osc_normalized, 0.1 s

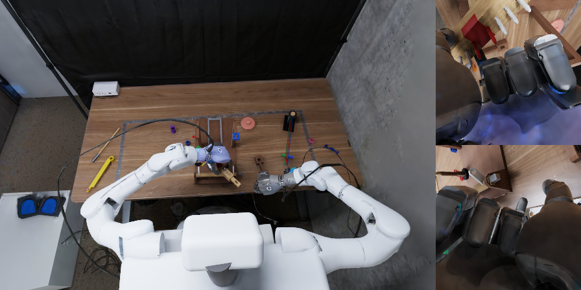R 351 -217 71, 68 19 -71, 25 -97 -1, 31, tips -61 -146 236, -59 -186 237, -27 -148 136, -6 -149 133, 15 -156 127. L 371 -29 199, -2 -1 -100, 67 -74 -1, 26, tips -53 155 228, -53 190 229, -23 156 128, -4 159 124, 14 165 116. Camera -113 17 1304, 48 -2 -87, -4 -100 0

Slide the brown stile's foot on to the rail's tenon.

[0.086, -0.041, -0.026, -0.014, -0.002, -0.012, 0.37, 0.000, 0.000, 0.000, 0.000, 0.000, 0.000, 0.000, 0.000, 0.000, 0.000, 0.000, 0.000, 0.000, 0.000, 0.000, 0.000, 0.000, 0.000, 0.000, 0.000, 0.000, 1.00, 0.000, 0.000, 0.000, 0.000, 0.000, 0.000, 0.000, 0.000, 0.000, 0.000, 0.000, 0.000, 0.000, 0.000, 0.000]
